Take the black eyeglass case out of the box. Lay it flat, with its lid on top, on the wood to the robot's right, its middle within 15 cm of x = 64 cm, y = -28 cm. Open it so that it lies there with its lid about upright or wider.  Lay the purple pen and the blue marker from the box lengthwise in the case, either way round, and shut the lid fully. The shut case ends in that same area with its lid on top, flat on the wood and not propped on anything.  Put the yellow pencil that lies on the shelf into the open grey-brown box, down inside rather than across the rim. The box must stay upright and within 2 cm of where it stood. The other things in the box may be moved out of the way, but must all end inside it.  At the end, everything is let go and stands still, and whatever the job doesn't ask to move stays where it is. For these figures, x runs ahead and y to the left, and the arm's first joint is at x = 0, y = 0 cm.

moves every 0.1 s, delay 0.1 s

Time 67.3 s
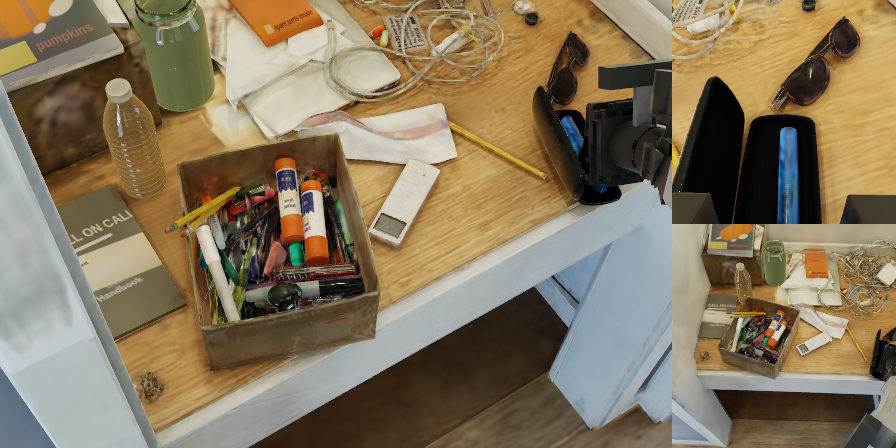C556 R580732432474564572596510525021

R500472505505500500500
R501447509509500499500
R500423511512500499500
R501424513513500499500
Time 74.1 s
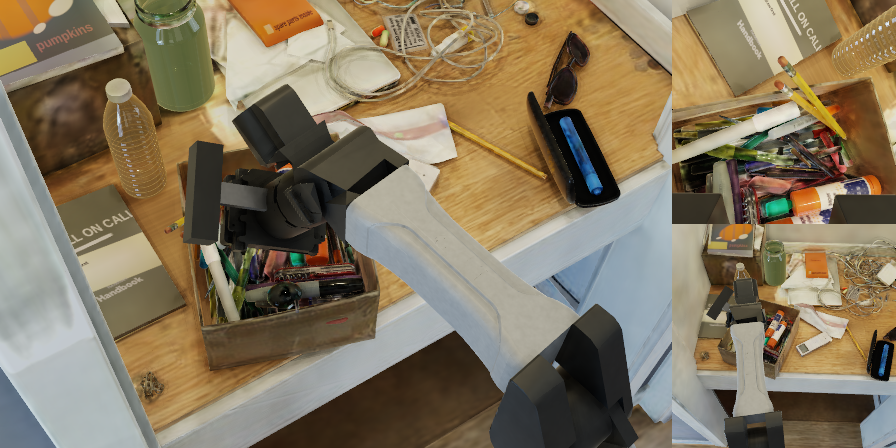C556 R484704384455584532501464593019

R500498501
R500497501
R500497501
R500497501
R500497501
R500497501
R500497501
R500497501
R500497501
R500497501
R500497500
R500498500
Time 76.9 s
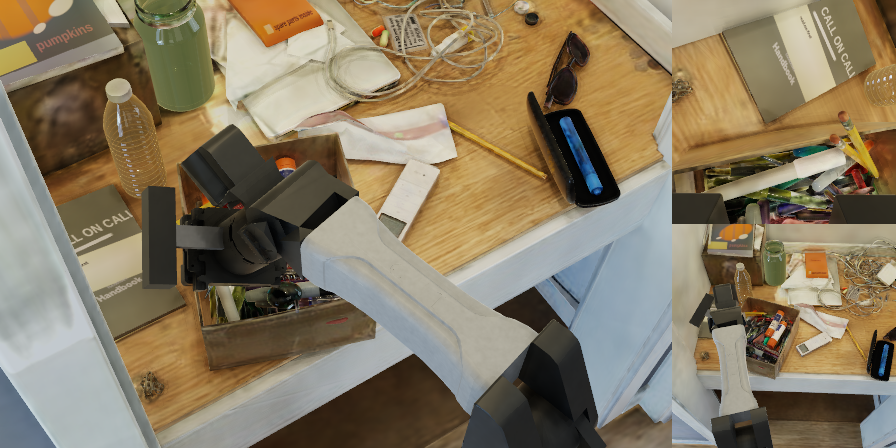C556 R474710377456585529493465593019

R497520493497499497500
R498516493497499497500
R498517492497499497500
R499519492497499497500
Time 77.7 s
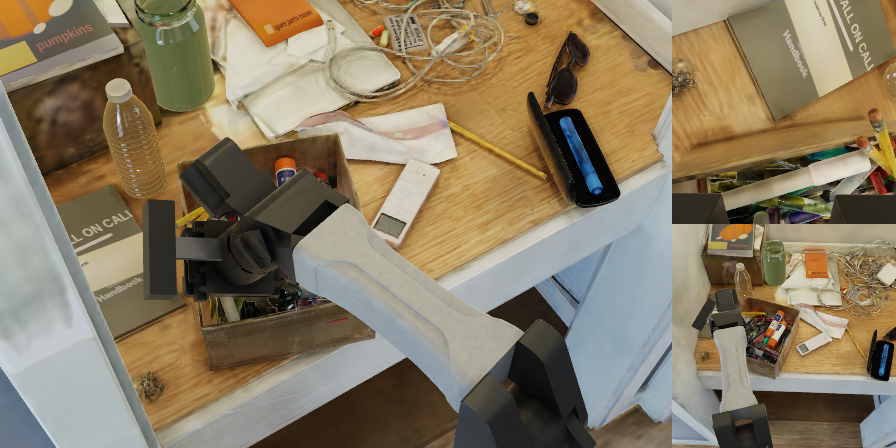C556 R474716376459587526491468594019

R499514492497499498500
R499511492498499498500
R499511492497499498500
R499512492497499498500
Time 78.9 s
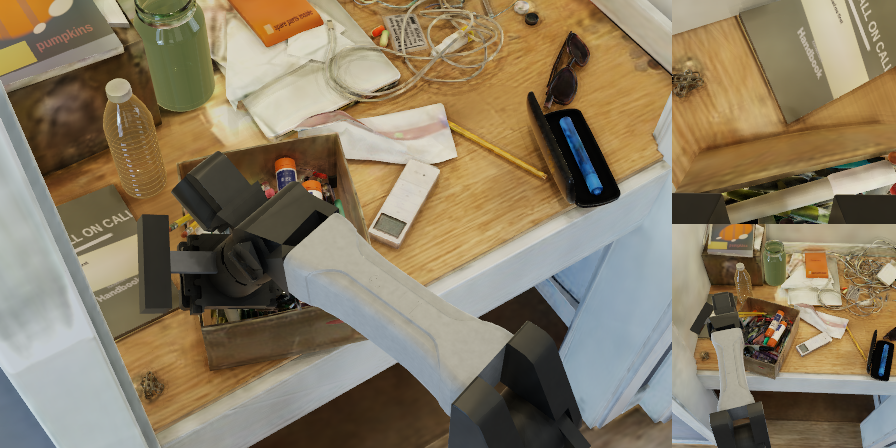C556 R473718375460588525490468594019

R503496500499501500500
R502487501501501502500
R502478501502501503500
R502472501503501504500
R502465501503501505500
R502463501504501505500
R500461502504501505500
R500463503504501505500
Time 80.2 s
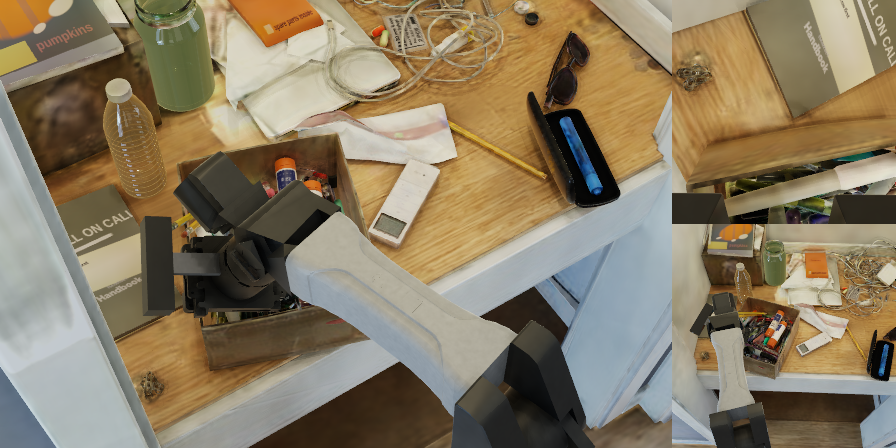C556 R475717373461589524490470595019

R496464506506500507500
R497471506505500506500
R499483504502500503500
hold
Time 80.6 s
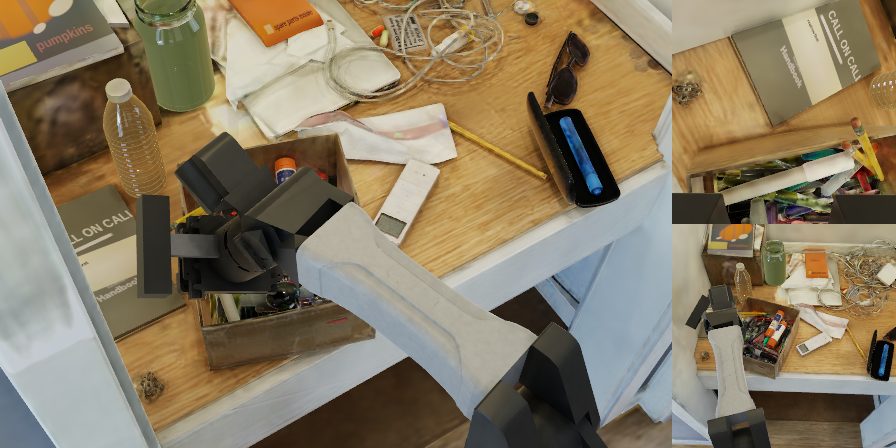C556 R473707375456585529492464593019

R501510499
R501515498497500498500
R500515499498500498500
R500515499498500498500
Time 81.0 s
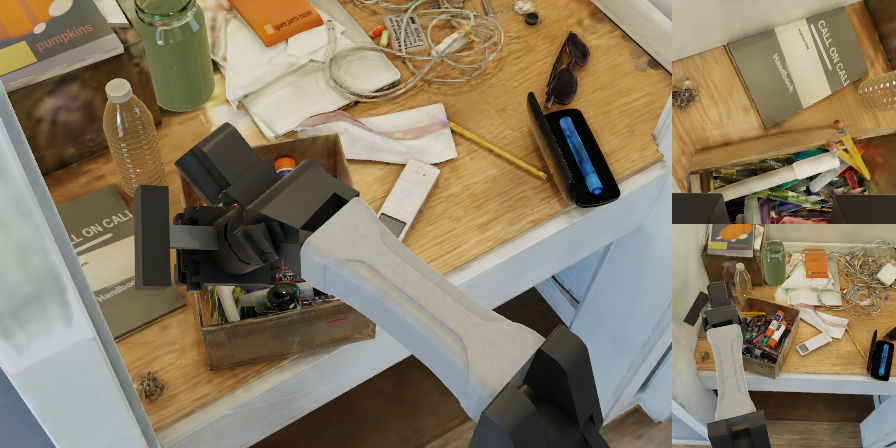C556 R473704375455584530492463592019

R501515499498500498500
R501515499498500498500
R501514499
R501513499
R501508499
R500503499
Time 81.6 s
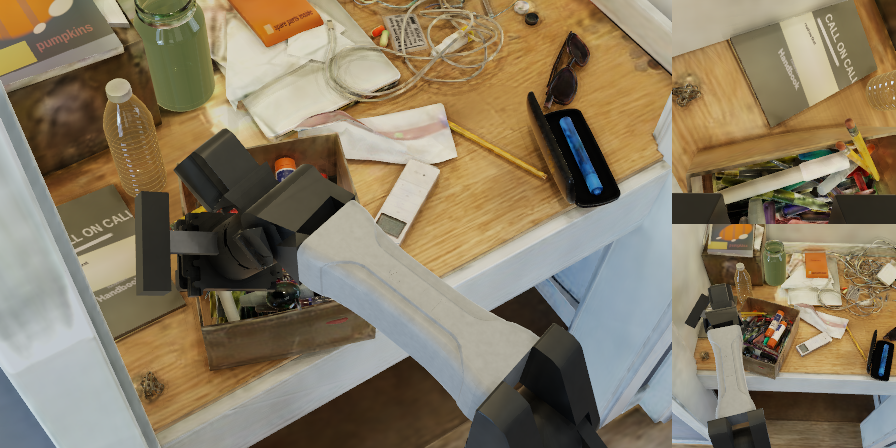C556 R473708375456585529492464593019

hold
R500498501
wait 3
R500500500499499501507
R501502501498499502507
R500505499495498503500
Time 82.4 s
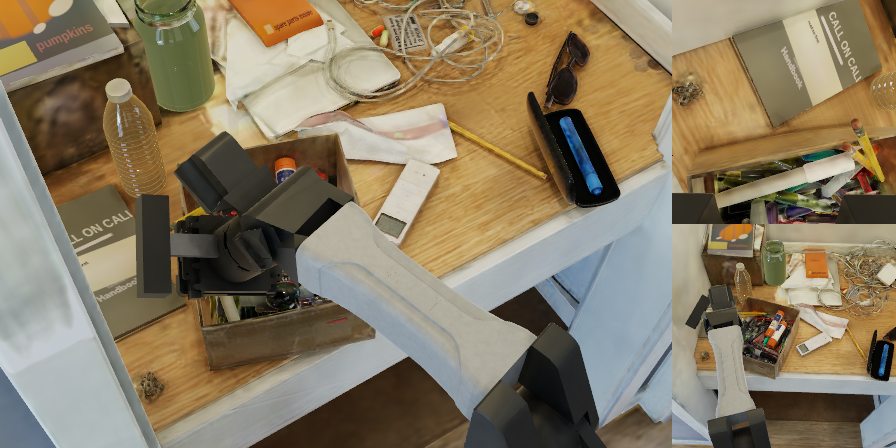C556 R473709374456585528491465593025

R500507498493497504500
R500509499493497504500
R499512498493496503500
R500514498494497502500
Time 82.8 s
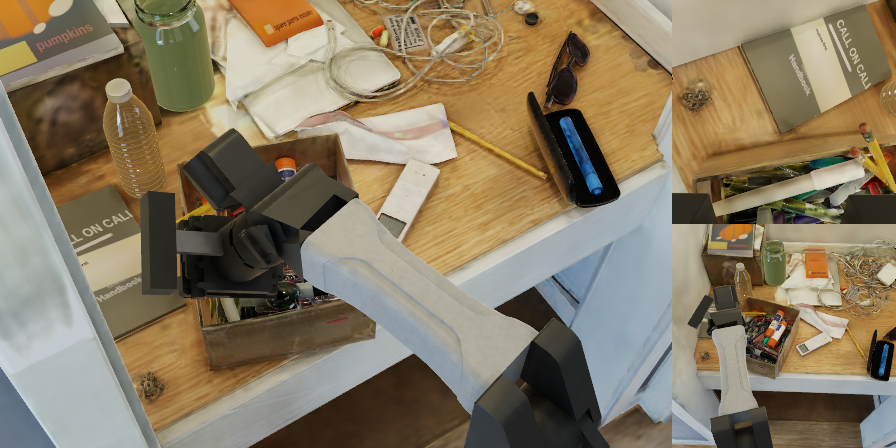C556 R472710374452585522491470595026

R500515498495497501500
R501513499496498500500
R502513500497499499500
R503513501
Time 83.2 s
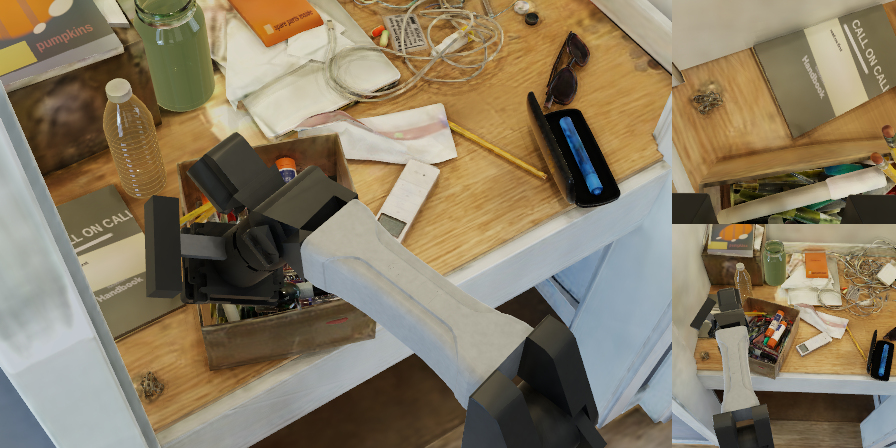C556 R472715372450585516489476596026

R503511502499499498500
R503510502
R503511503499500498500
R503510502
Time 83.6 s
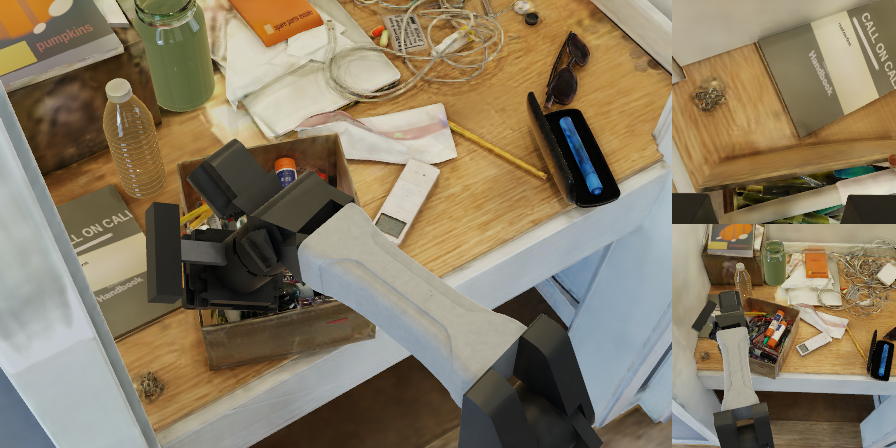C556 R472717372451586515489477597026

R503509502
R503509502
R503509502
R503509502
R503509502
R503509502
R503507501
R503506500
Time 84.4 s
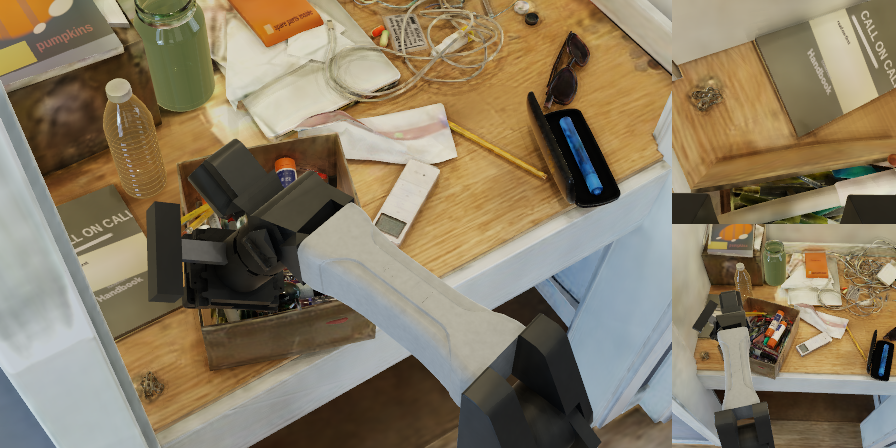C556 R472717372451586515489477597025

R503505499
R503505500
R503505500499499498494
R503504500499499498494
R503499503501500499500
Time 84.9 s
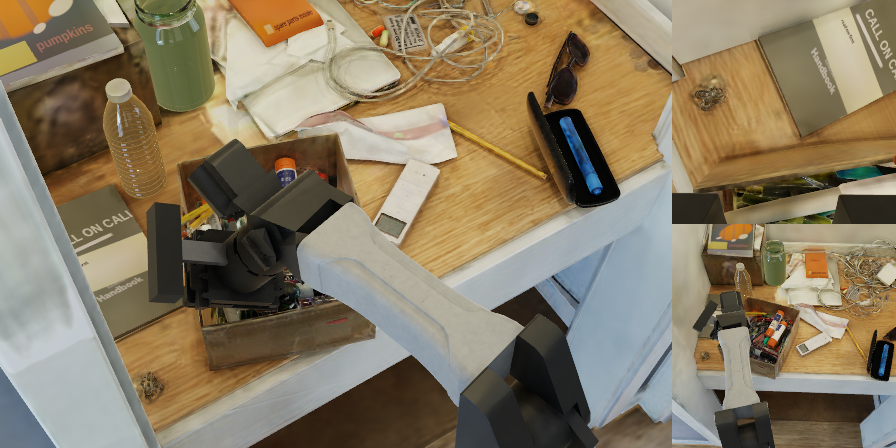C556 R472718372451586513488479597017

R502494505503501500500
R503492504503501500500
R503490505503501500500
R504493504
R504495504502501499500
R505499503
R505501503501501498500
R506504502
R506503502
R506503502
R506503502
R506503502
R506503502
R506503502
R506503502
R506503502
R504501502
R502498501502500498500
R501493503502500500500
R500487505503501501500
R500486505501500503500
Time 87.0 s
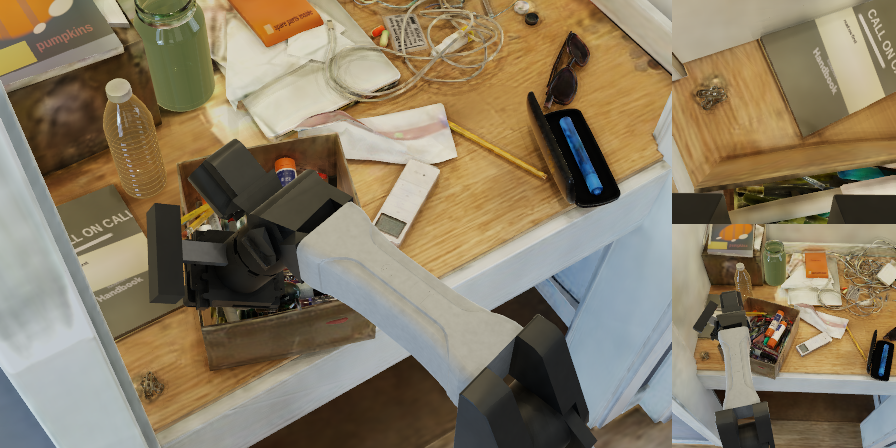C556 R472718372451586513488478597018

R500484505500500506500
R500484506498499508500
R500484505497499510500
R498485502497498509500
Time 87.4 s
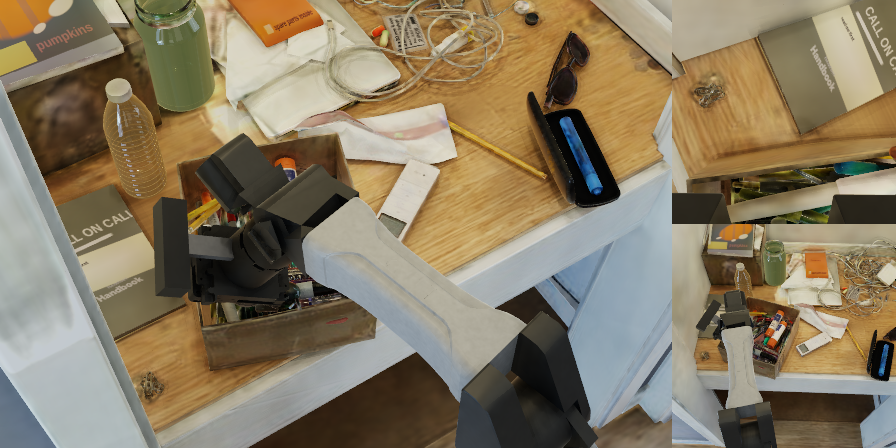C556 R473718374449585511489481598019

R495487498497498508500
R494487498498498506500
R495490497499498505500
R495492498500499504500
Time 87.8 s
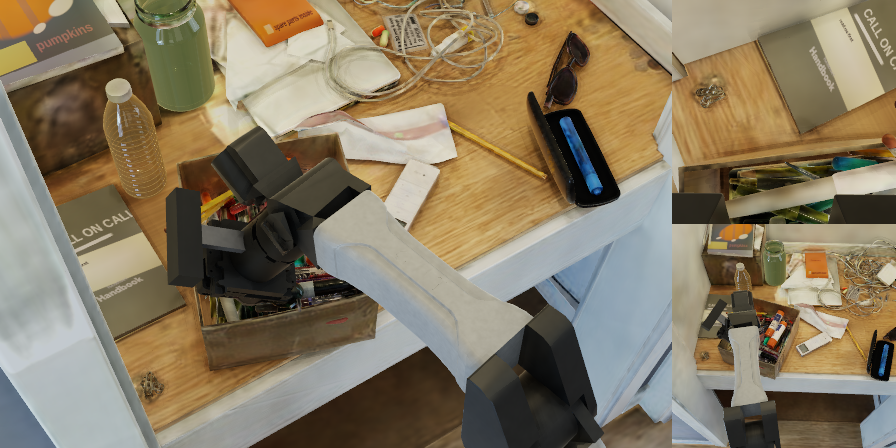C556 R474719374446584507488484598019

R496495498499499503500
R497497497
R497498497
R498498497
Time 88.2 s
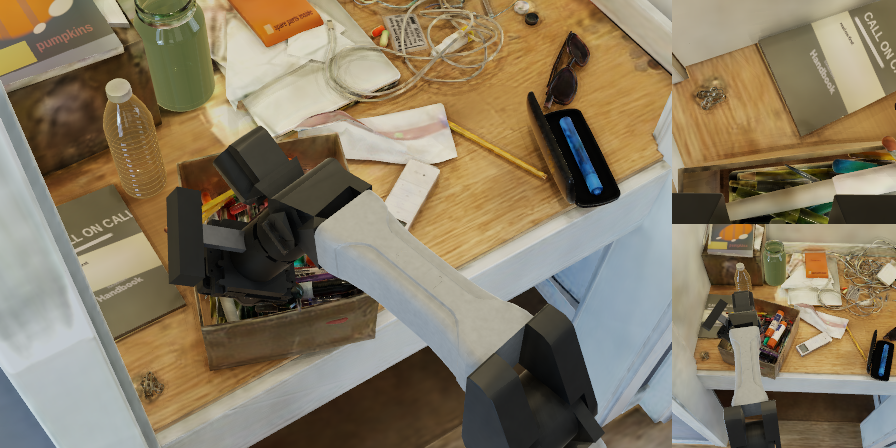C556 R473719374445583507488484598019

R498497497
R500496497
R500495498
R500495498
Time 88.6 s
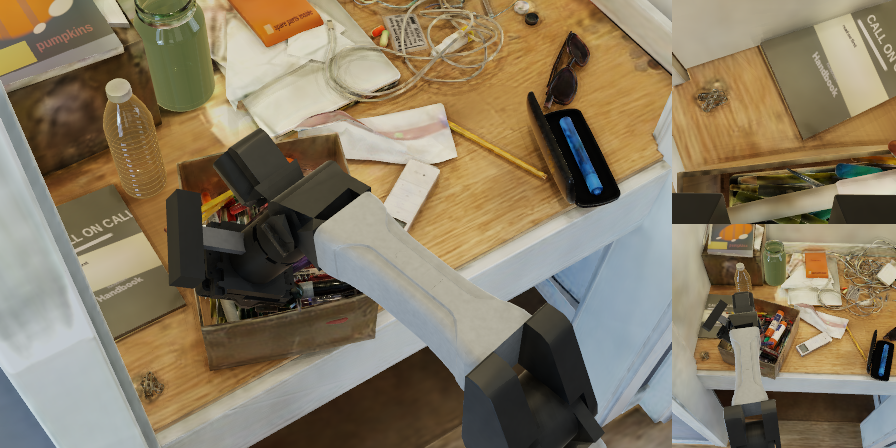C556 R472720373444583506487485598019

R501494499
R501493499
R501493499
R501494499
R501494499500501500482
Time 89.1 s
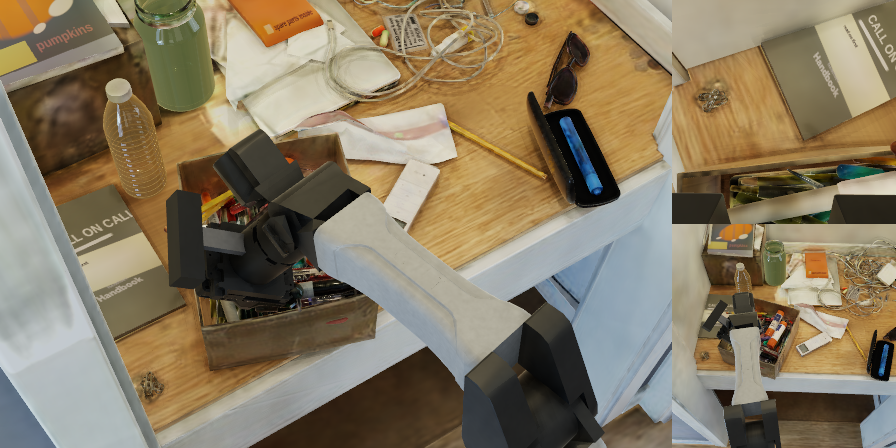C556 R472721373444582505487485598019

R501494499500501500482
R501493500500501499491
R501493499500501499491
R499492501501501500491
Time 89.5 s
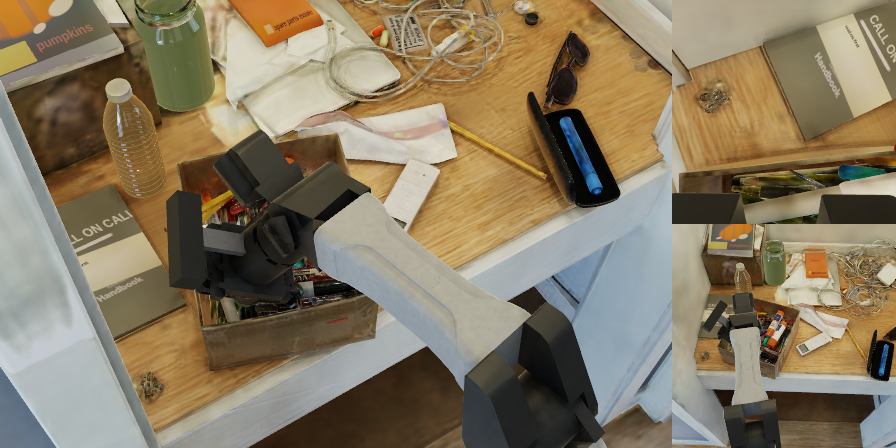C556 R473720373444583504487486598010

R498494503
R498494502
R498495502
R497496503
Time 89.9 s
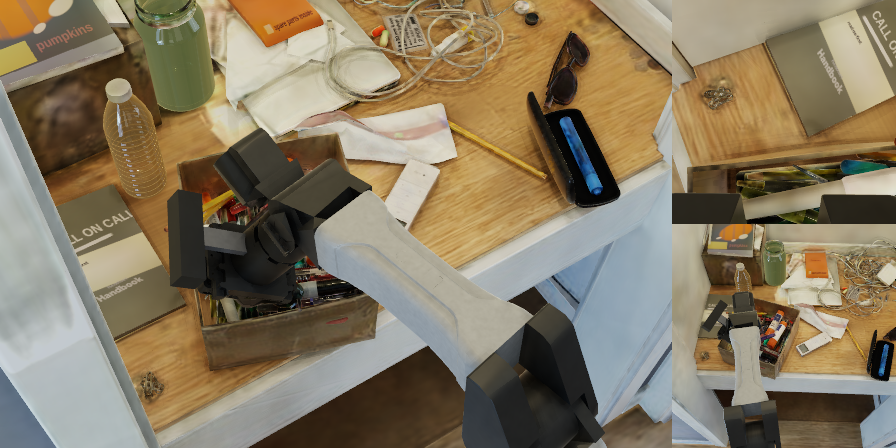C556 R473720372445583504488487598010

R497497503
R497498502
R497500500
R498502500
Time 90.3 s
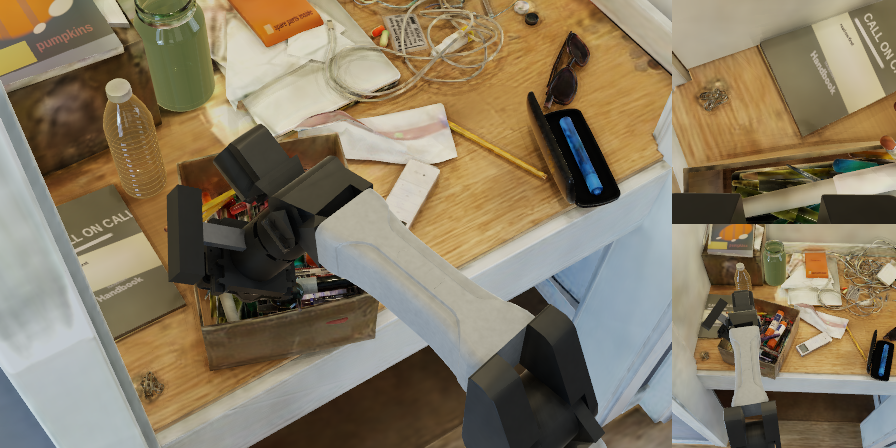C556 R473719373445583506489485598010

R498502500
R498502500
hold
hold
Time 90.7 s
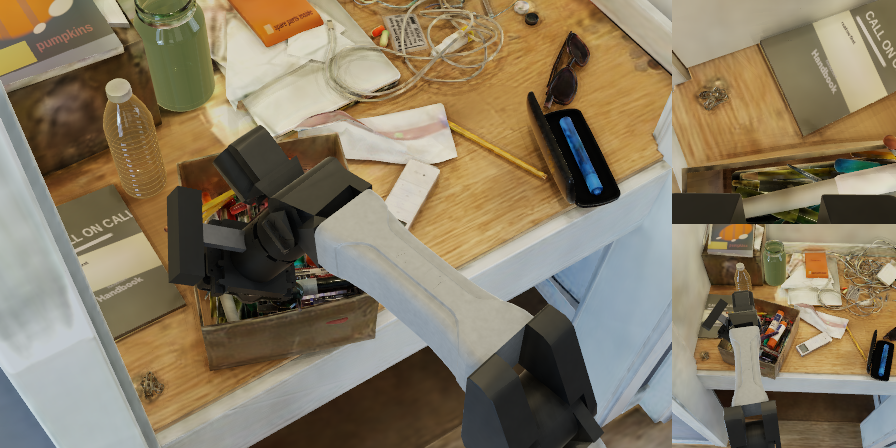C556 R473719373445583506489486598010

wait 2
R499499500500499501514
R499499500500499501508
R499499500500499501507
R499499499500499501495
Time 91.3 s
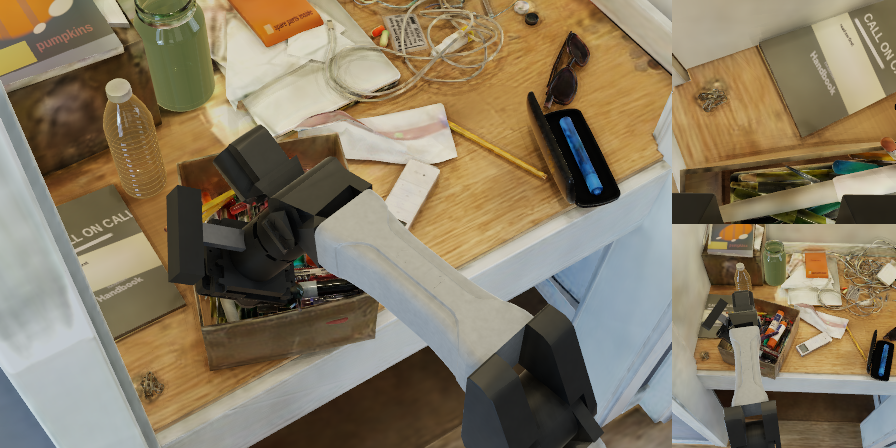C556 R473719373444583506488485598013

R499482500503499503505
R499465501505500504500
R502456501507499505500
R503445503509498505500
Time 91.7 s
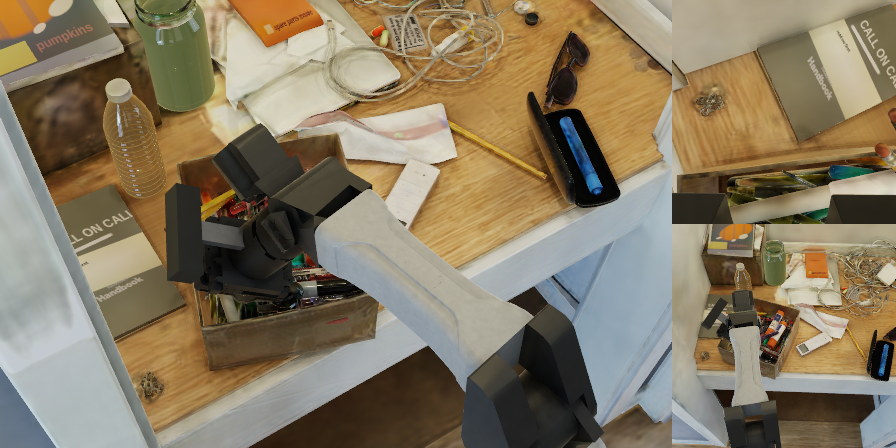C556 R472718374443582507488484598017

R508441508513495504506
R513443513516492503506
R519451520520488500500
R526457525522485497500
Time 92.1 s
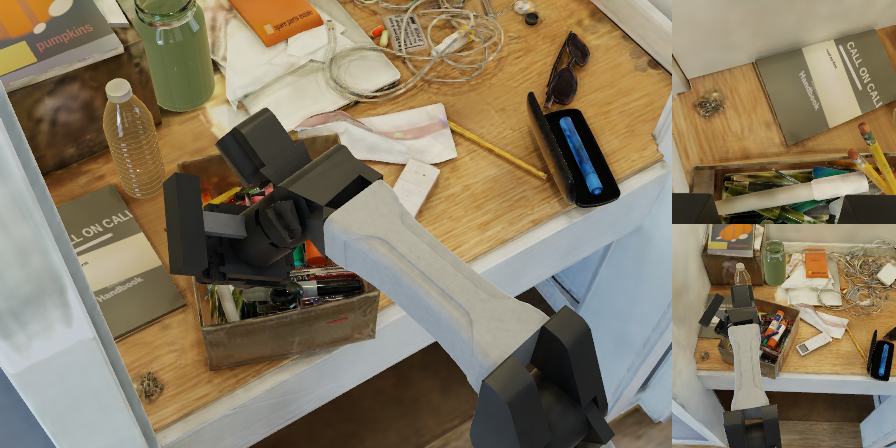C556 R473709376440579511482473595024

R530464526523484494500
R532469526523483492500
R532471523522482491500
R532471521522481490500
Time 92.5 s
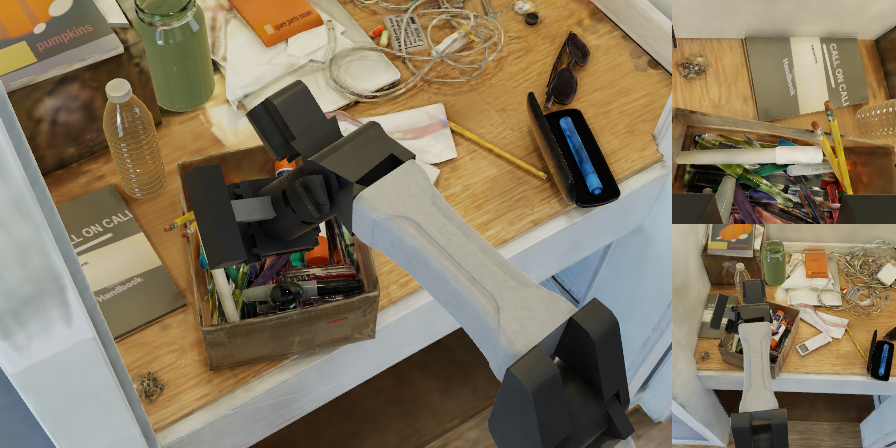C556 R478705384441579515467459585023

R531470520522481490500
R531468520523481489500
R528470517521482489500
R526474514519484490500
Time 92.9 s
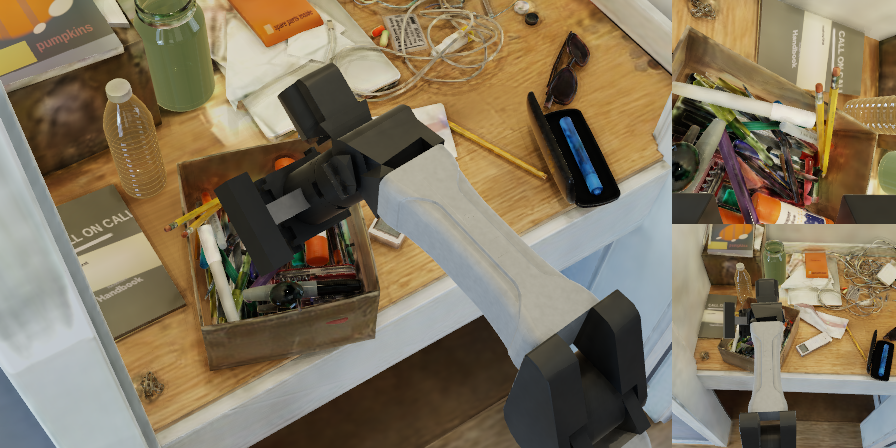C556 R486702392444581519447448566023

R518483507512488492500
R512489501508492494500
R507492498505496495500
R506496497503498496500
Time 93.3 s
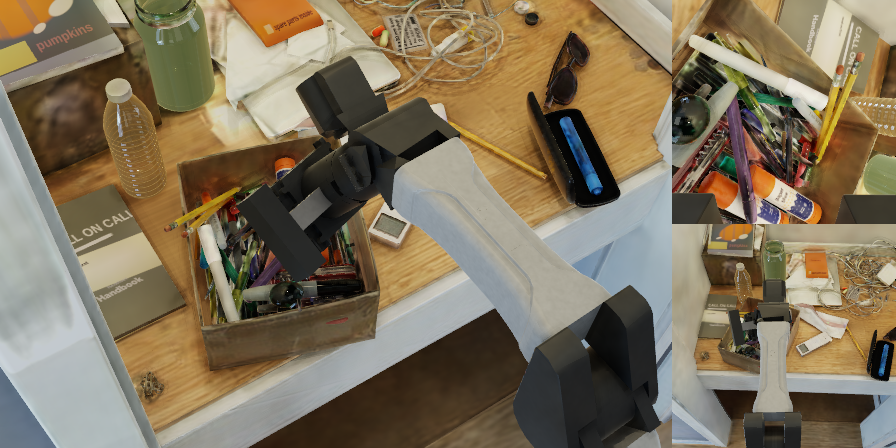C556 R489702394447582519437446556023

R506496498502499497500
R506499498501500497500
R505501497500500497500
R505504497500500496500
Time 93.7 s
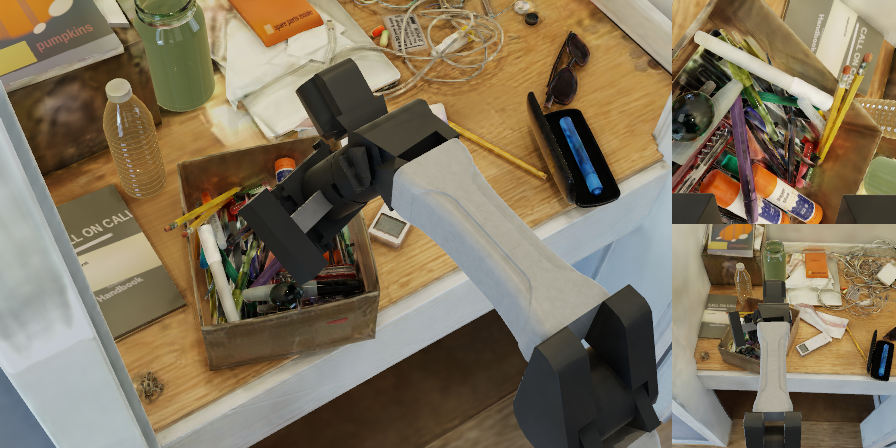C556 R489702394447583520436446555023

R505505498500500496500
R506505498500500496500
R506505498500500497500
R506505498499500497500
R506505497499500496500
R505504498499501497500
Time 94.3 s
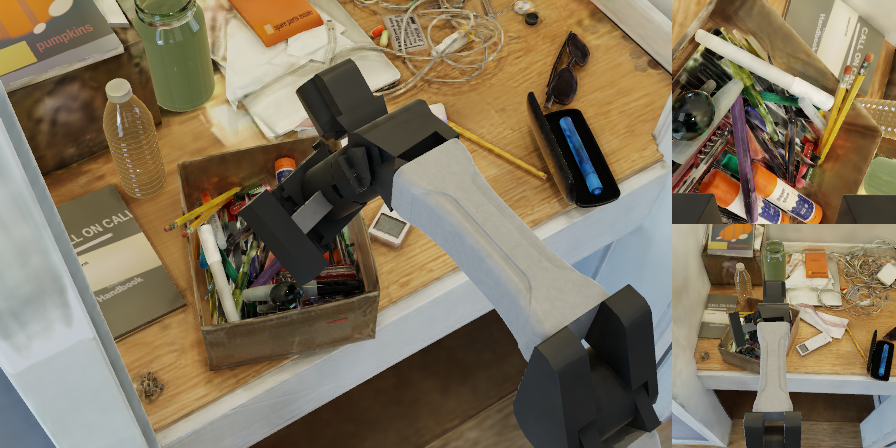C556 R489703394448583519436447555023

R505503499
R504502499
R503503499
hold
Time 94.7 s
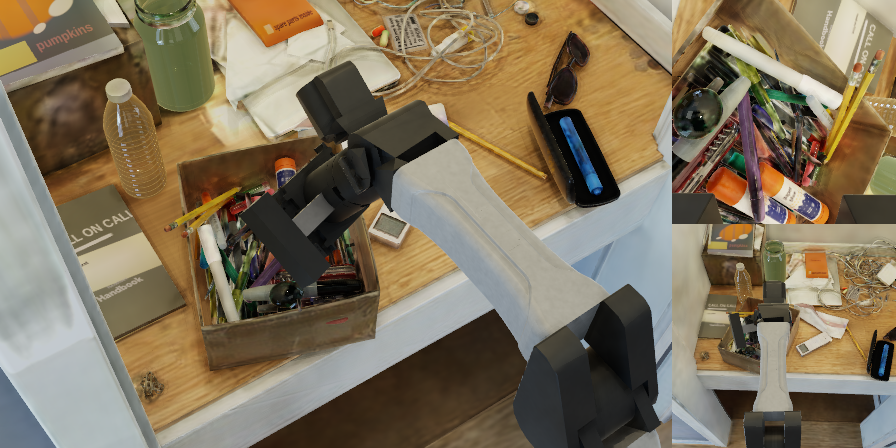C556 R490704394449584519435448555023

hold
hold
R500498499
R500497500
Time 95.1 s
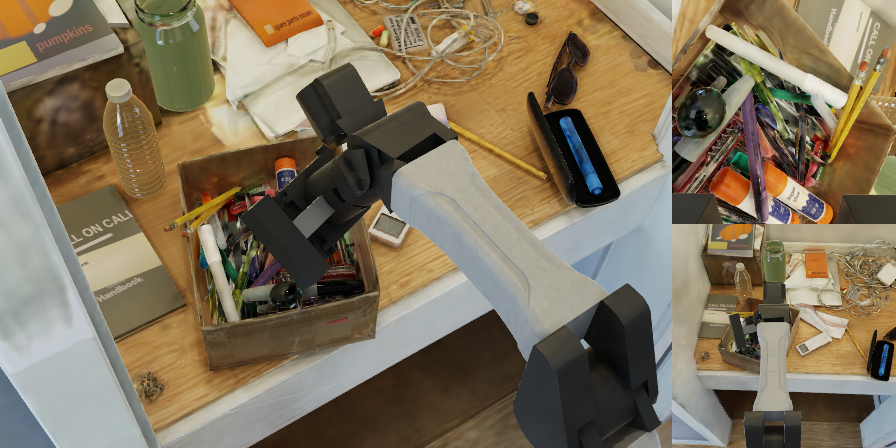C556 R491704394450584519435449556023

R500497500
R500497500
R497499498500499500500
R495502496
R490506493499498499500
R486511490499496499500
R482512488499496499500
R481517487498495498500
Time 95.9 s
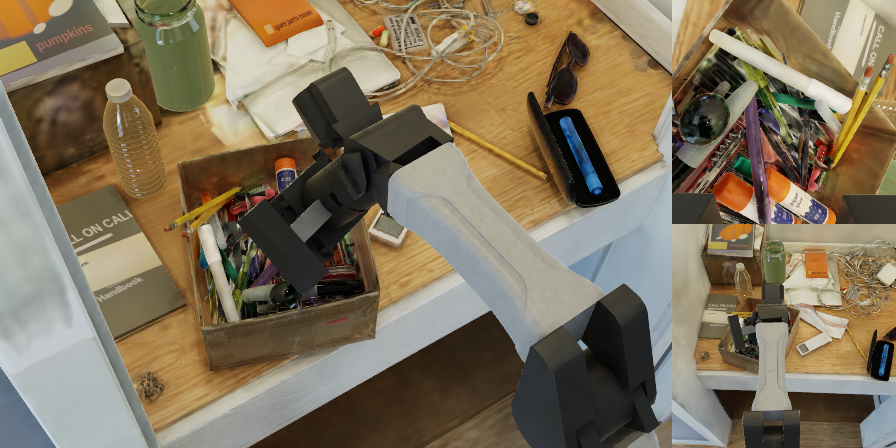C556 R489706392450585517433450555023

R484519489497496498500
R487522492497497498500
R491525495497498498500
R494525497497498498500
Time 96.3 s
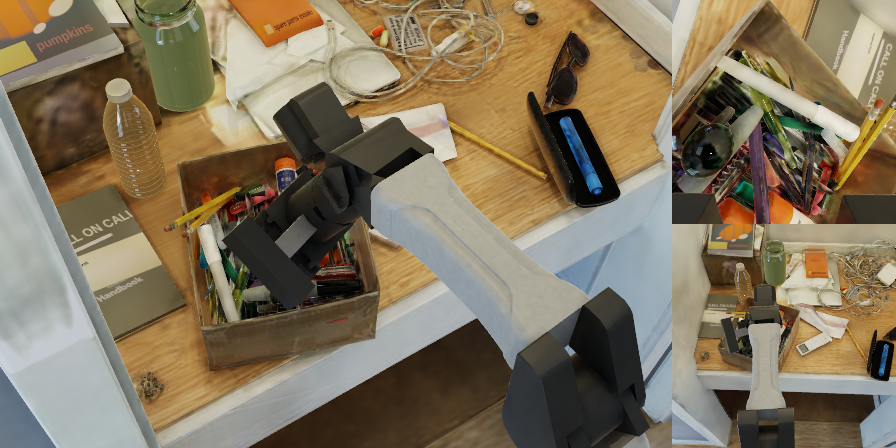C556 R486709389451586515431452554023

R495521497497498498500
R495523497497498498500
R495523497497499498500
R495522497497499498500
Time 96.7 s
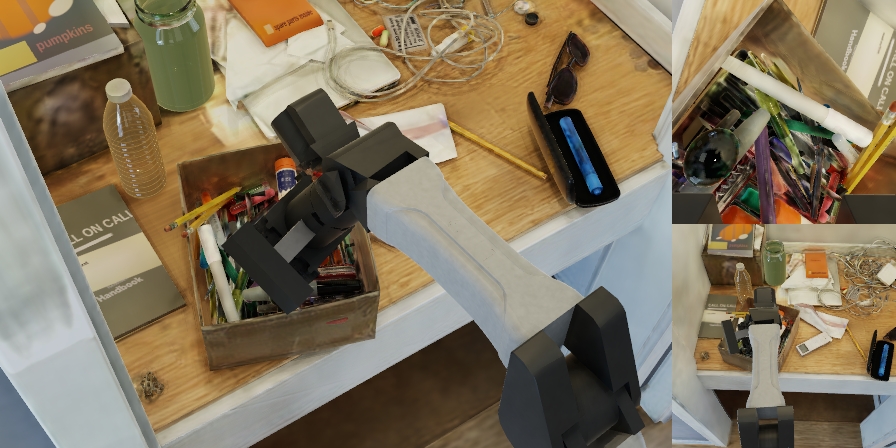C556 R486711389452587514431453555023

R495522497497498498500
R495524497497498498500
R495524497497499498500
R495519497497499498500
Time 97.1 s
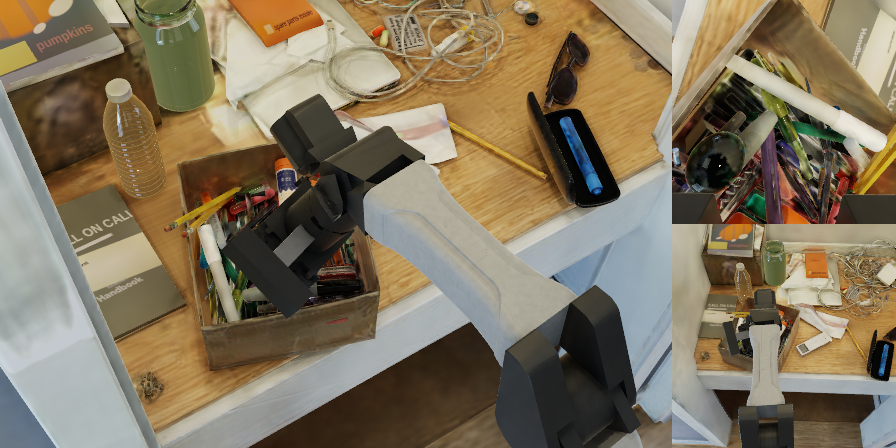C556 R486714389453587512430455555023

R495516497
R494515498
R494509499
R493506499
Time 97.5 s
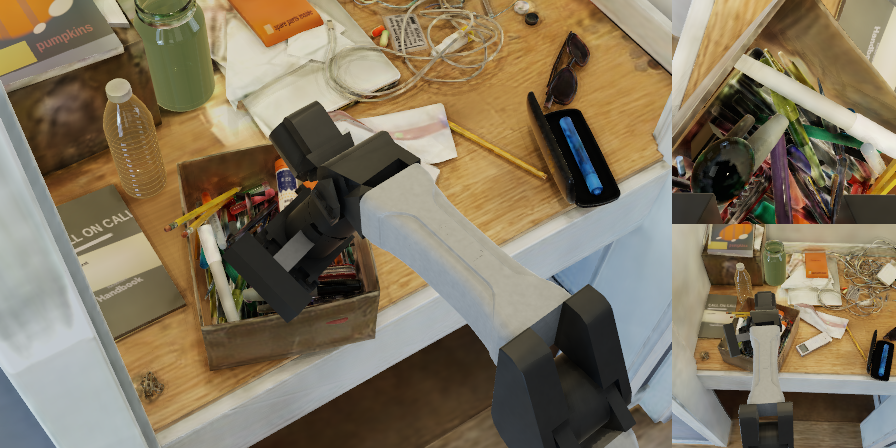C556 R486717388454588510429457556023

R493504500
R494504499
R496504499
R498502500
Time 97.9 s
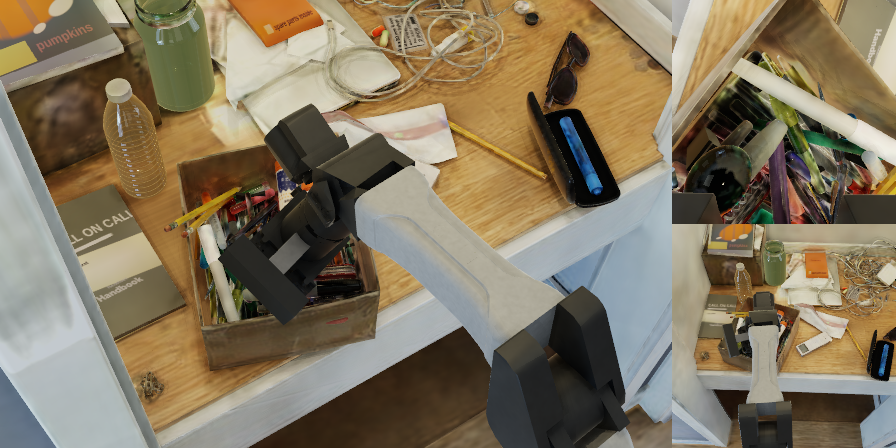C556 R485718388454588510429457556023

hold
hold
hold
hold
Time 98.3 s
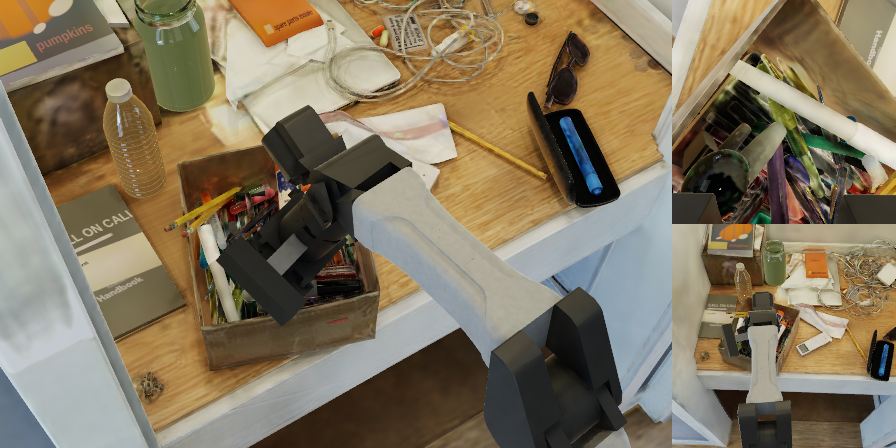C556 R485718388454588510429457556023

hold
R500500500500500500477
R500500500500500500477
R500499500500500501490
R499499500501499501491
